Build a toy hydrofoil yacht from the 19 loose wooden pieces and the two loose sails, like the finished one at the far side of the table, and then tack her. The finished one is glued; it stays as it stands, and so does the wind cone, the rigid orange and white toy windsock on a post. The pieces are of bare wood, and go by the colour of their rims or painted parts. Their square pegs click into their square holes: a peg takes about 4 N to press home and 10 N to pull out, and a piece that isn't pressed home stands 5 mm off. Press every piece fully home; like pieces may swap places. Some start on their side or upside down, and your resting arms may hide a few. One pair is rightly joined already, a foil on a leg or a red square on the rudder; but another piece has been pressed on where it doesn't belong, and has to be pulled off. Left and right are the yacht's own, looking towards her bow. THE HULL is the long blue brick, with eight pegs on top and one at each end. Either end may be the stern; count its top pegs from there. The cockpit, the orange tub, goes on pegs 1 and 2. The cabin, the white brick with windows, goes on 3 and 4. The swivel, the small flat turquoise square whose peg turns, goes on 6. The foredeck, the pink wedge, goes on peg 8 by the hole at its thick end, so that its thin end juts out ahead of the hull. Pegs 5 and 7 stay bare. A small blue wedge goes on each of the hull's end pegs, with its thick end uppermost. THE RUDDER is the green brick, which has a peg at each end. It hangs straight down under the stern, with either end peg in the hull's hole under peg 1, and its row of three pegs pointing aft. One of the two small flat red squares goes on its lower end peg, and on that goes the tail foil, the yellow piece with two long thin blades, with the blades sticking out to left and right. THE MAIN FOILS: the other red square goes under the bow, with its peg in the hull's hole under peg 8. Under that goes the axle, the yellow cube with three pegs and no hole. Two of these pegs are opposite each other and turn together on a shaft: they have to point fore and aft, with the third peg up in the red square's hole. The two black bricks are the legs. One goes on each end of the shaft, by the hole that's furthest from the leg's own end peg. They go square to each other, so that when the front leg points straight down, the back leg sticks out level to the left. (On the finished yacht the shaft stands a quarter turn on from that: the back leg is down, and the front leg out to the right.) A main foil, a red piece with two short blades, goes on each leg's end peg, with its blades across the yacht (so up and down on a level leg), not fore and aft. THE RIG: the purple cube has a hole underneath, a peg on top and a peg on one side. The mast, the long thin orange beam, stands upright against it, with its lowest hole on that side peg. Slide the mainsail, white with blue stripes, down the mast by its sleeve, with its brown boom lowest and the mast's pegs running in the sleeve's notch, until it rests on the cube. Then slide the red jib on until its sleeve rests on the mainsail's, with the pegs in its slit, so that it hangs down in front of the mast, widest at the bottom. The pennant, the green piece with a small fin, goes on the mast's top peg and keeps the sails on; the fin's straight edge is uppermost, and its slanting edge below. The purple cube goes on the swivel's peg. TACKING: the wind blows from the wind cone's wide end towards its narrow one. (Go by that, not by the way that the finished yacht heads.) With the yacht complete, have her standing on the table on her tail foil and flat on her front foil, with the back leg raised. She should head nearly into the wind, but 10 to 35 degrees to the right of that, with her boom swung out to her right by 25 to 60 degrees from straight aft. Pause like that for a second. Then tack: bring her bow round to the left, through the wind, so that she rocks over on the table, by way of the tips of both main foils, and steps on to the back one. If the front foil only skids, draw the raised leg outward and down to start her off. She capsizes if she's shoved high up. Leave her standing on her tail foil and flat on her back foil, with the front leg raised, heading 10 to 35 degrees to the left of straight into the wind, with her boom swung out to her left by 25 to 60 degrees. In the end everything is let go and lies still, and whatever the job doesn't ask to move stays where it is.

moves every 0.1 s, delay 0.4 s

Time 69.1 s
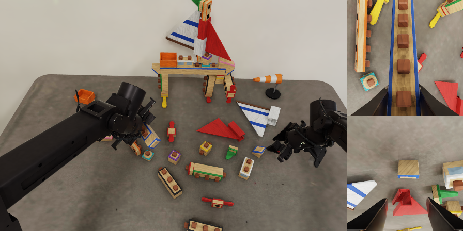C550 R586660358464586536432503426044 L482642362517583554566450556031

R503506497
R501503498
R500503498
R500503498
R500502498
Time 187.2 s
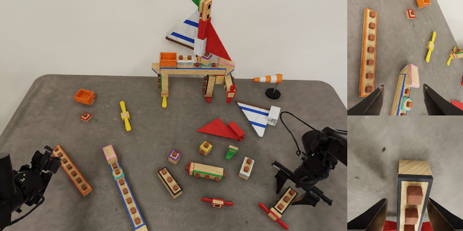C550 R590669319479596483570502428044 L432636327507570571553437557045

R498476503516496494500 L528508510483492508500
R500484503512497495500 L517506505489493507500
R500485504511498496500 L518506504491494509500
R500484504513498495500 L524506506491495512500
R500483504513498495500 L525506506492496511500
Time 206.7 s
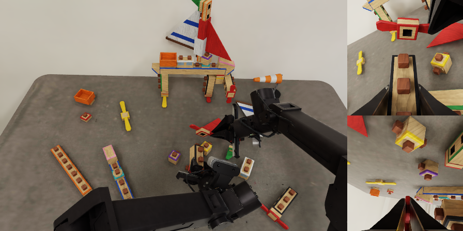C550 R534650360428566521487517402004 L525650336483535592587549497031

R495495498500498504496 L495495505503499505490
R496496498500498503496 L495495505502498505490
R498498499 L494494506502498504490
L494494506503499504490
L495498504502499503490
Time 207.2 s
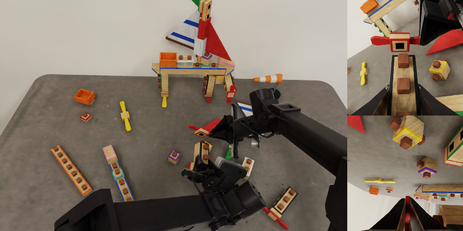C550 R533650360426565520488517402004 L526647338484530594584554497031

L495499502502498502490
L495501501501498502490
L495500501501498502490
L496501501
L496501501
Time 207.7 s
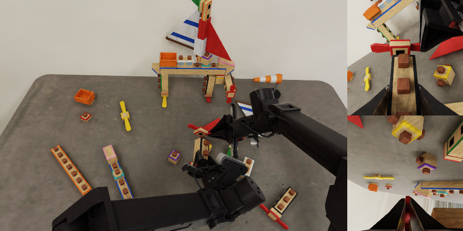C550 R532649359425563520488517402004 L526645340484528595583556497031

L496501500
L497502500
L499502500
hold
hold
hold
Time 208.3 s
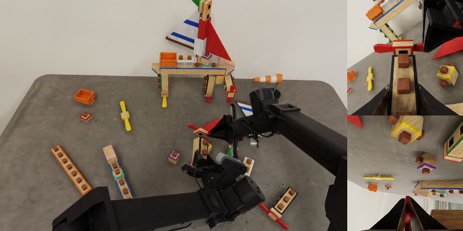C550 R532649359425563519488516402004 L525644340482527595582557499031

hold
R500500498
R500500495
R500500496
R500498499
R500498500
R500498500
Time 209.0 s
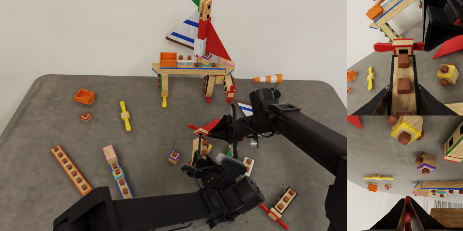C550 R533650358425564519488515402004 L525645340482527595582558499031

R500498500
R500498500
hold
hold
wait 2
R499500498499500501496
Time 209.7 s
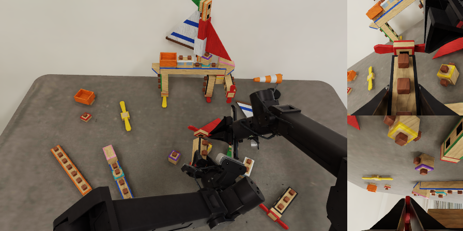C550 R533649358425563519488516402004 L525645340482527595582558499031

R499501497
R499501496
R499501496
R499500496
R498501495
R496504489497499500496 L498498502501499499490
R494505484496498500496 L496496505
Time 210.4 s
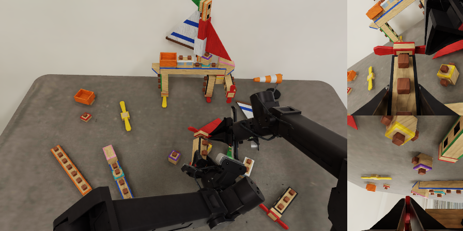C550 R532649357425563520488517402004 L525645340482527595582558499031

R495505485494500498496 L496495506501498498490
R494505483492501497496 L495495508502497498490
R495505483493501498496 L496495507502498498490
R495505482494499499496 L496496505
R494506483496497499496 L496497505
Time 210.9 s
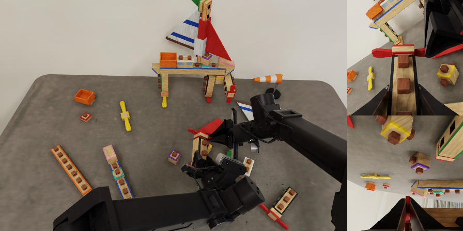C550 R532650355425563520488516402004 L525645340482527595582558499031

R493506485498495499496 L495496506
R492506486497492504496 L494496506
R491507486495488508496 L494496506
R491507485492490508496 L495497506
R493505483489495506496 L496496505
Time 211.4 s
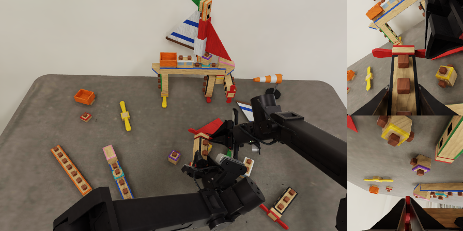C550 R533649355428565524485518403004 L526645340482527595583556500031

R494504482490500502496 L496496505501498498490
R495504482492503500496 L497496504501498498490
R496503487495501499496 L498497502
R496502491496498500496 L498498501501499500490
R497502494496497501496 L498500499
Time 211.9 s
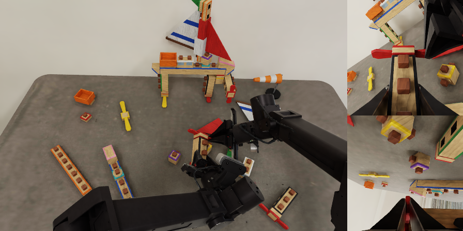C550 R532650355424562521487517402004 L525645341482527595582558499031

R498503496497497501496 L499501498
R499502497498497501496 L500502496499500502490
R500502499498498500496 L500502496
R500502502 L500502496
R501503502 L501503496
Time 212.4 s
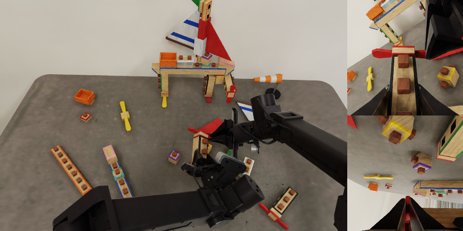C550 R532649356425563522486518403004 L525645341482527595582557500031

R501503500 L501503495
R502504498 L501503495
R502504498 L501503495
R501503499 L501503496
R501503499 L501502497
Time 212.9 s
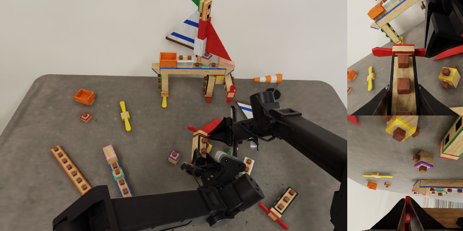C550 R532649357424562520488517402004 L525644341481527594583556500031

R501503500 L501502498
R501502500 L501501499
R501502501 L501501499
hold
hold
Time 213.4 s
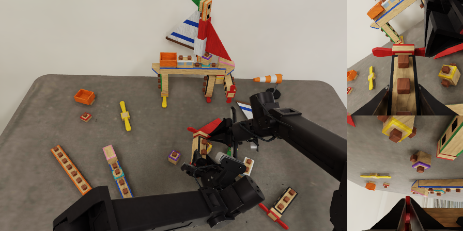C550 R532649356424562519488516402004 L525645341481527594582558500031

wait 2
R498502493498498501496 L498499503501499499490
R494504485496496501496 L496497505501498499490
R493505484497495504496 L495495507502497498490
R491506483499493507496 L494494509502497498490
R492504484499494506496 L495493509502497497490
R494502486499496504496 L496493507502497497490
R495501486498496502496 L496492507503497496490
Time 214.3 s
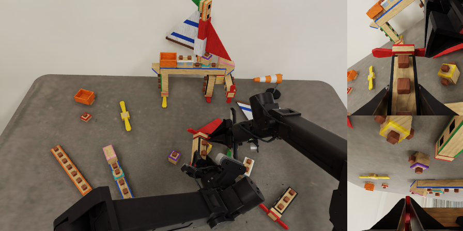C550 R532650355424562518489515402004 L525645340481527594581558499031

R495500487497496502496 L496492508503497496490
R494500487496495502496 L496492508503497496490
R494501486494494502496 L496492508503497496490
R495501485492495499496 L496492508502497496490
R496500484490498497496 L496493507502497497490
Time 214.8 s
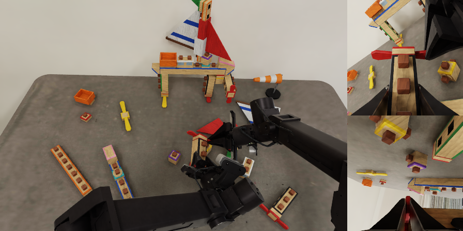C550 R531651354421559518490517402004 L525646340481528594580560499031

R496502483490501494496 L496494506502498498490
R496503482489504493496 L495496506
R496504482492503495496 L495496506
R495505482494502499496 L495496506
R494505483496499500496 L494497505
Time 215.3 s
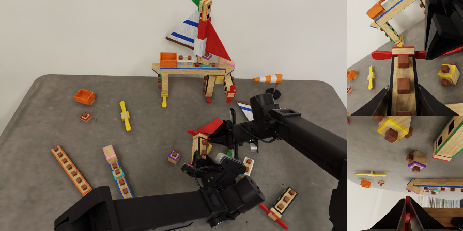C550 R532650355424563517491516402004 L525645341481527594582557500031

R493505484497497500496 L494496506
R492506485496494503496 L494496506501497500490
R491506485496491506496 L494496506501497500490
R490506485494490509496 L494496506
R491505485493490510496 L495495506502498499490
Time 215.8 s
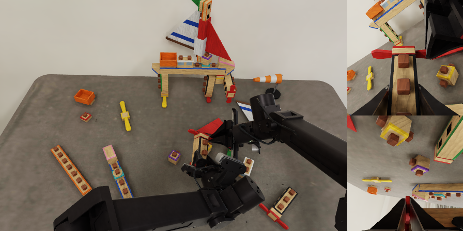C550 R533649355428565523486519403004 L525645341482527594582557500031

R495502490494494506496 L497495503
R498499493495499502496 L499496501502499498490
R499499495496501499496 L500497499
R501499497497503498496 L501498498501500499490
R501498499498503498496 L501499497
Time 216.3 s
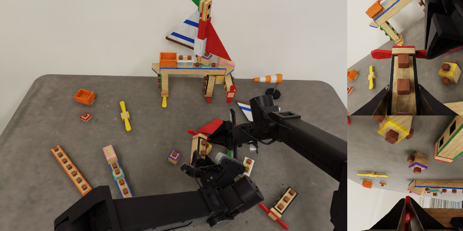C550 R531650355422560517492518402004 L524646341481528594581559499031

R501499500498503498496 L501499496
R501500502498502499496 L500500496
R501499505 L500500496
R501500505 L500500496
R502500505 L501501495499501503490
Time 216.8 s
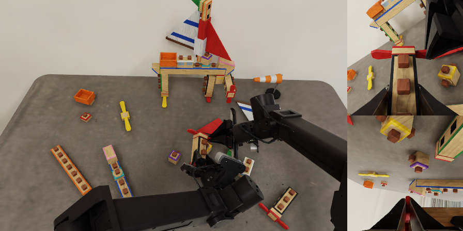C550 R532650355423561519490517402004 L525645341481527594583556500031

R502500504 L501501495499501503490
R503500504 L501501495
R503500504 L502501496
R503500505 L502501497
R502500504 L501502498
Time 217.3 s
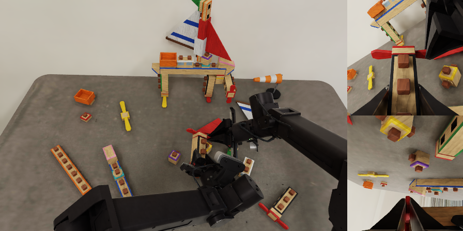C550 R531649356423561517491516402004 L524645341480527594582557501031

R502500504 L501502499
R503500504 L501501499
R502500504 L501502499
R502500504 L501502499
R502500504 L501501499
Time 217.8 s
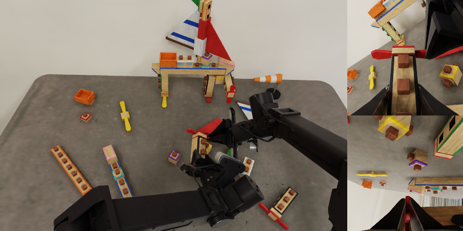C550 R531649355423561517491515402004 L524645341480527594582557501031

R502500504 L501502499
R502500504 L501502499
R502501503
R502501503
R501500503
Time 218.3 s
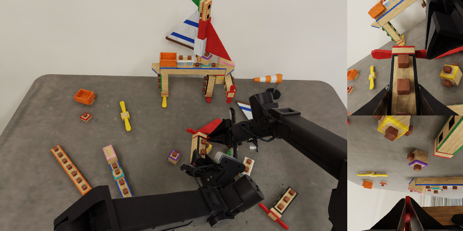C550 R531649355423561517490514402004 L524645341480527594582558501031

R501500503
R501500502
R501500502
R501500502
R501500502
R501500502
R501500502
R501500502
R501500502
R501500501
R501500500
R501500500501500499515
R501500500501500499515
R500499499500500500511
R499499497
R499499496 L499499501
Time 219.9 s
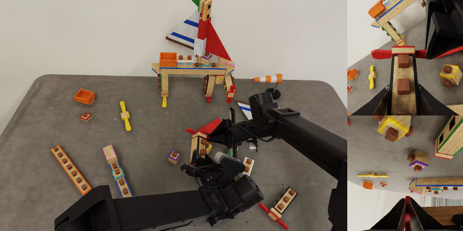C550 R531650356423562517489515402007 L524645341480527594581558501031

R499499496
R499499496
R506492495 L499499501
R513485494499498502500
R524488492497501499500
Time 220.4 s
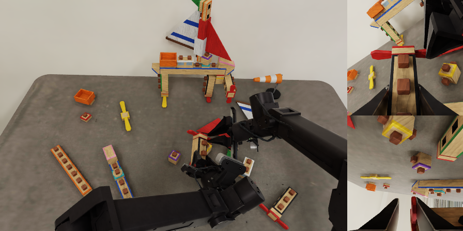C550 R532650356424562519488515402019 L525645340480527594581558500031

R531495490495505497500
R522499489495504498500
R517506483492504498540
R520511481491506497540
R519511482491506497540
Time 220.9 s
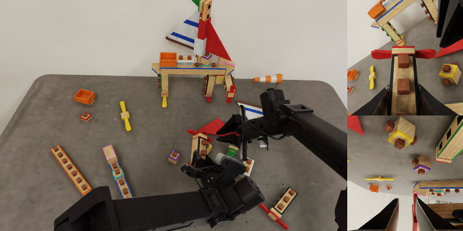C550 R543647357429567524483516403019 L524645340480527594581559500031

R519511482491507497526
R520513480490508496514
R515510482491507498505
R512510481491506498500
R511510481491506499500
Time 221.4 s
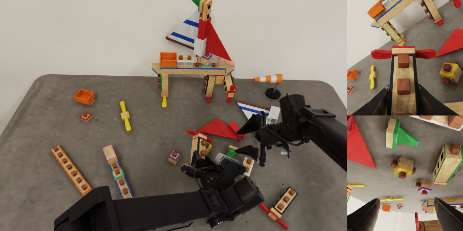C550 R556652353440575527472512405071 L524645340480527594581559500031

R509509483492505499500
R505508484493504500500
R501506485494503501500
R500505486494502502500
R498505488495502502500
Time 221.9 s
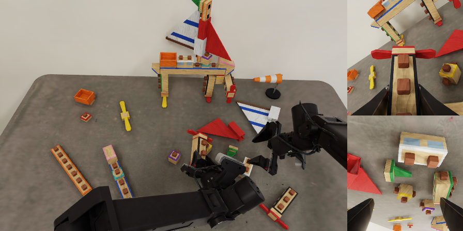C550 R568657348452583527460507409075 L524645340480527594581558500031

R495503489495501503500
R493503490496500503500
R492504491496500504500
R491506491496500504500
R492507491496500503500
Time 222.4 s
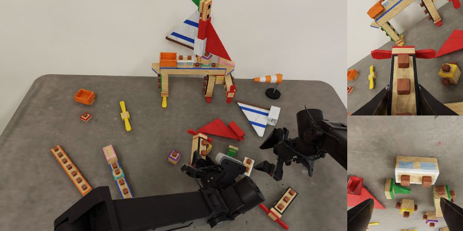C550 R572660345457586527455505411075 L524645340481527594581558500031

R491506492496500503500
R490503492497499504500
R489501492497498505500
R488500492496498505500
R488499493497498505500
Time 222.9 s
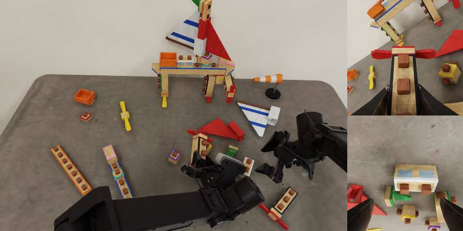C550 R573662344459587527452505412075 L524645340481527594581558500031

R488499492497498505500
R491500493497498504500
R494500496498499503500
R496500498
R498500500
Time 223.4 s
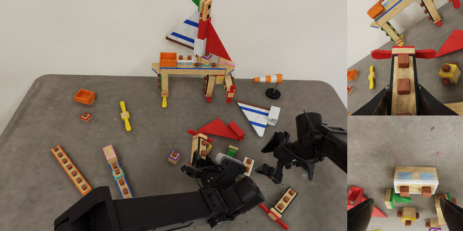C550 R572663343458587526453503412075 L524645340481527594581558500031

hold
hold
hold
R496506501
R493512503
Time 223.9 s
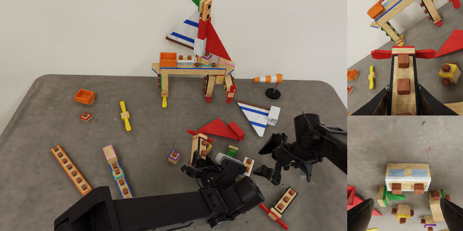C550 R570663342456586524453501412075 L524645340481527594581558500031

R490517505
R492516506
R494513505
R496511505
R496509504
R497509503
R497507503
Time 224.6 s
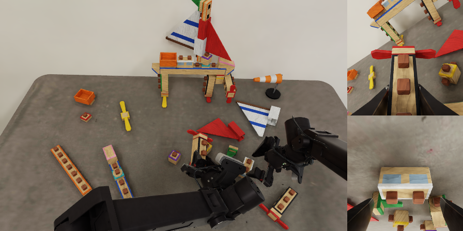C550 R566669343455586523454500411075 L524645340481527594581558500031

R498507503
R498508503
R498508503
R499505502500501499460
R501502501500501499460
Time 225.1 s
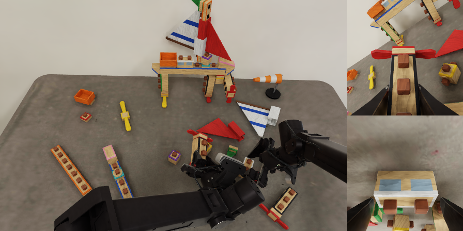C550 R564672345454586524454500411075 L524645340481527594581558500031

R502501500500501499460
R502501500500501499460
R502501500500501499460
hold
R502501500
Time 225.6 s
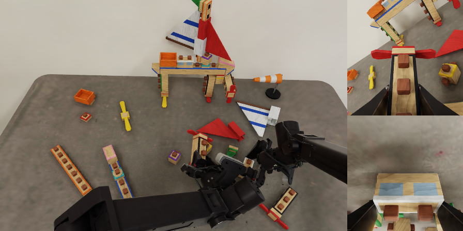C550 R563674345454586524453500412063 L524645340481527594581558500031

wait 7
R501491500 L490497503499499497490
R500481500 L480494505497498495490
R488475494 L468491506495497491490
R475474489500499503490 L462490506495497489490
R472479487499498503490 L467493504495498490490
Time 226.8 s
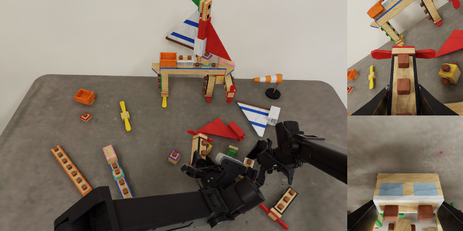C550 R564674345456587524452500412063 L524645340481528594581558499031

R474484485499499503490 L469495502495498490490
R474487483 L467496499495497488490
R471487482 L462495498495496488490
R479490489 L475497499496498492490
R480491489500500503490 L475500496496498492490
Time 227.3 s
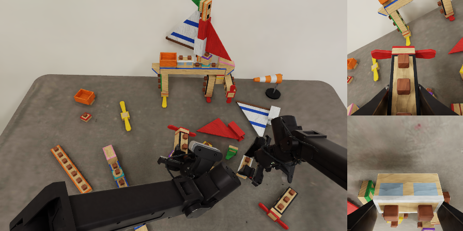C550 R558665341459588524452501412063 L509641343482538591589546499031

R477492485 L469503493495497490490
R471491481500499503490 L461500493495496488490
R479493488501500503490 L474499496496497492490
R481496487501500503490 L476502494496497492490
R479497483501500504490 L471505491495497490490
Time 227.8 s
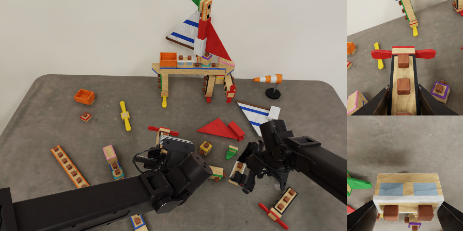C550 R550663334461589523451501413063 L494640342484547587595532500031

R473497478501500505490 L462505489494496488490
R480496486501500504490 L476503493496497492490
R482499487501500504490 L477505492496497492490
R481502483501500504490 L471507489495497490490
R477503477500499505490 L463506488495495488490
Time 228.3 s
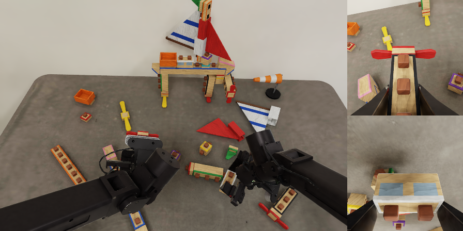C550 R541663326461589524450501413063 L479640339487556582599517504031

R483499486500499505490 L477504492496497492490
R485500488501500505490 L478505491496498493490
R485502486501500505490 L472505489496497491490
R482504481500499506490 L463506488495496489490
R486500489500499505490 L478504492496498492490
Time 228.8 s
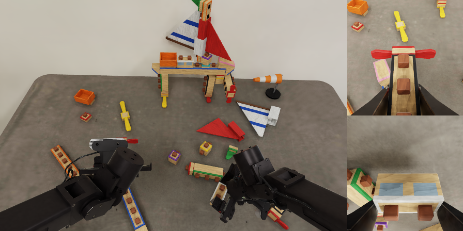C550 R535666318460588525449502414063 L465643335491563577600502510031

R488501491500499505490 L479502492497499493490
R488503490501499505490 L472501490498499491490
R488506487500498505490 L464499488498497490490
R489506492500498505490 L467496488500499490490
R491506496500498505490 L470495487501500491490
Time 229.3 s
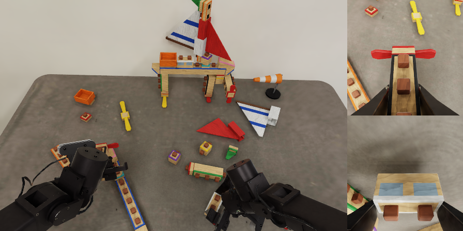C550 R532669313459587527447501415063 L454644332496568573598490515031

R491505498500498504490 L477494489501501493490
R492502498500498504490 L483492492502502495490
R492500499500498504490 L486491494503502497490
R493500498499498503490 L487490495504502498490
R493501497499498503490 L490492496503502499490
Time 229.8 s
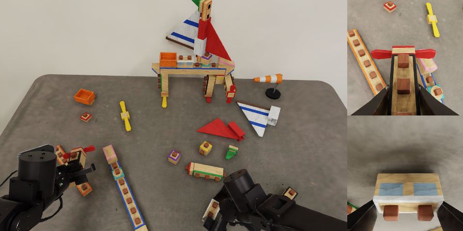C550 R530674310458587527447501415063 L436642327502568573594475521031

R494501496499498503490 L496495497
R495501496499497502490 L498495497502502499490
R495501496499497502490 L497493498503501499490
R495501496499497502490 L496492498504501500490
R495501496499497502490 L496492498503502500490
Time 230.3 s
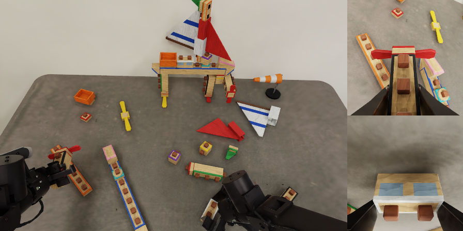C550 R530674310457586529446501416063 L430639325503566575594472521031

R495501496498497502490 L496493497503502500490
R495501496498497502490 L496493497503502499490
R496501496499497502490 L498493498503502500490
R497501495 L501495499
R497501495 L502496500
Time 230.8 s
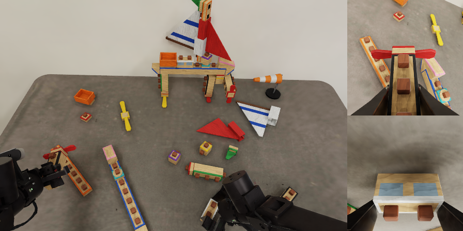C550 R529674310457586529447501415063 L427637324503564577594471520031

R497501495 L502496500
R497501495 L502496500
R497501495 L502496500
R497501495 L502497501
R497501495 L501498501
